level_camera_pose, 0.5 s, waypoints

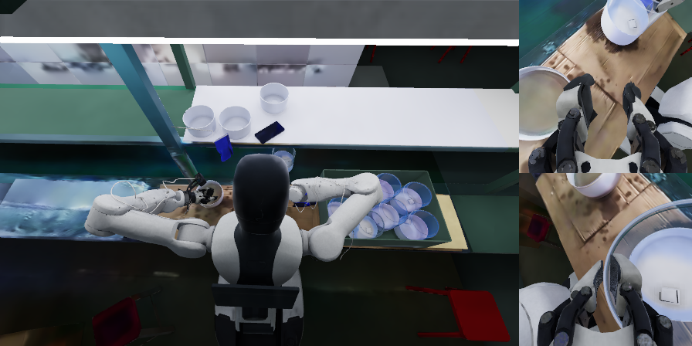R -12 1150 493, -77 62 17, 50 42 76, 8. L -262 1099 477, 76 56 34, 57 -29 -77, 33. Camera 1356, -1 87 49, 100 1 0
R497788373423562517550542576008 L434775369576556534557471423033

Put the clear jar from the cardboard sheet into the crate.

R530752388438563547578542547000 L434775369576556534557471423034
